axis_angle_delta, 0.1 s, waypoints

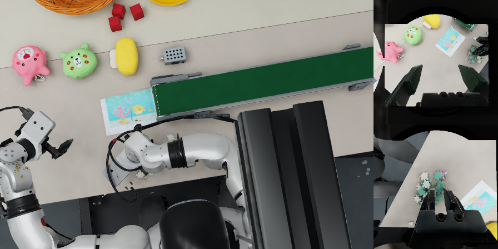R 214 115 35, -3 10 -99, 83 56 4, 16. L 300 279 155, 40 -49 -77, -77 -64 1, 76. Camera 89 7 1240, 15 -3 -99, -18 -98 0

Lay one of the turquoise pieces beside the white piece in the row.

right position: 2.2 -4.5 0.0; rotation: 0.31 0.91 0.27 0.8; gripper: 1.3
left position: 0.0 0.1 0.1; rotation: -0.70 0.71 -0.10 0.3; gripper: 7.6
